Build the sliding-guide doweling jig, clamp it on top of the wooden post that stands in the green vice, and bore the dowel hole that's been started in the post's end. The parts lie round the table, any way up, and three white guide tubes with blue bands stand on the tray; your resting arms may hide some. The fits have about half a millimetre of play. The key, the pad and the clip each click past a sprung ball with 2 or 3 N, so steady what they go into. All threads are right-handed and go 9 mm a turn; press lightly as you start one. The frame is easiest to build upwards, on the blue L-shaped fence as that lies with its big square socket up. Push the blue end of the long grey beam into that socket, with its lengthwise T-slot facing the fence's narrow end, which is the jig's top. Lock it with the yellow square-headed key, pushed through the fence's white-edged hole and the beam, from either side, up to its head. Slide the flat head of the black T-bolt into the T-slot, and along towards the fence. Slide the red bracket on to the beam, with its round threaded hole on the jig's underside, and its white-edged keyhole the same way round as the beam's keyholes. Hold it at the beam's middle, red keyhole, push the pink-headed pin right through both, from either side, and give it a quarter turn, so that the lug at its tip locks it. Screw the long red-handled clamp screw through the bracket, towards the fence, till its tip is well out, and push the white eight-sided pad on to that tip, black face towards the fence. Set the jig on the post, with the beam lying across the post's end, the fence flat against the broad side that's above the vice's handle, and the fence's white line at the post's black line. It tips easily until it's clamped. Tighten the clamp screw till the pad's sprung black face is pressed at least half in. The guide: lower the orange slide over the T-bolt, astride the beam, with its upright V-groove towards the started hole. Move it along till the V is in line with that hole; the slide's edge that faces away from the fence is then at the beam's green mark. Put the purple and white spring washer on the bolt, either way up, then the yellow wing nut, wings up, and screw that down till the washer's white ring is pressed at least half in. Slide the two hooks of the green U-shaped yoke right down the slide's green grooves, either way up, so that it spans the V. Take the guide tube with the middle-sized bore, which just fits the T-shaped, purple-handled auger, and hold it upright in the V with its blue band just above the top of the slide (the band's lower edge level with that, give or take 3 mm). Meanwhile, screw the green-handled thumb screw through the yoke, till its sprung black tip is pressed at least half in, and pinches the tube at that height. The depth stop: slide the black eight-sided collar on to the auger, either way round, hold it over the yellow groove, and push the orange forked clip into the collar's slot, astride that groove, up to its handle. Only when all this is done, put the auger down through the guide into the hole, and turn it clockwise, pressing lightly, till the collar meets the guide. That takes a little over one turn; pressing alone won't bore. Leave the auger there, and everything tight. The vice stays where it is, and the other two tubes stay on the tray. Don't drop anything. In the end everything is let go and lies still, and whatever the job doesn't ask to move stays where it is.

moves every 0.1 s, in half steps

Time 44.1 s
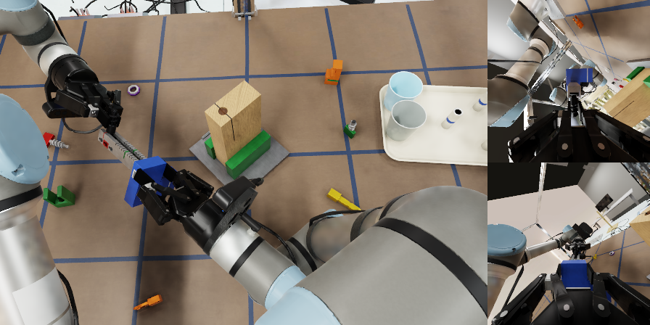C565 R454644314425494566543571556055 L437643335566492426559567545016

L505500497
L504500495
L504500495
L506498494
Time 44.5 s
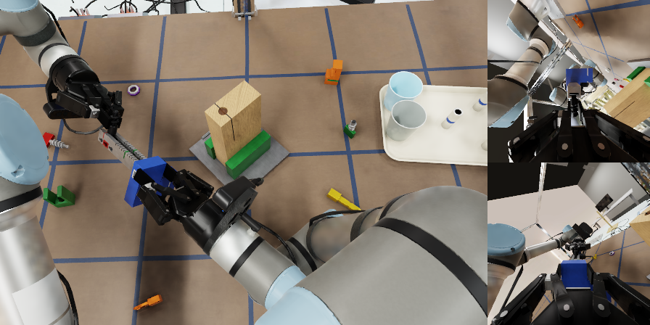C565 R454644314425494566543571556055 L437643335566492426559567545016

L506498494
L506498494
L507498496
L507500496
